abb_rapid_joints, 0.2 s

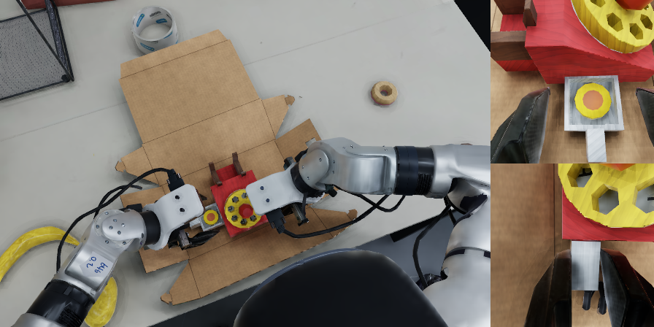R joints -67 -59 65 -20 34 47 42, 236 -65 16, 0 42 -91, 100 3 1, 16. L joints -60 64 -68 -1 -45 7 -42, 262 43 31, 4 -77 -63, -100 -4 -2, 55. Camera 94 45 674, 34 -13 -93, -36 -93 0
T_ROB_R: MoveAbsJ [-66.6,-59.4,65.4,-20.3,34.2,46.7,42.3], vmax, fine, tool0;
T_ROB_R: g_MoveTo 15.8;
T_ROB_L: MoveAbsJ [-60.3,63.9,-68.2,-0.7,-45.2,7.3,-42.3], vmax, fine, tool0;
T_ROB_L: g_MoveTo 54.5;

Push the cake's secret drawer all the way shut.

T_ROB_R: g_MoveTo 0.0;
T_ROB_L: MoveAbsJ [-59.8,64.8,-68.1,0.0,-45.2,5.8,-43.2], vmax, fine, tool0;
T_ROB_L: g_MoveTo 56.2;
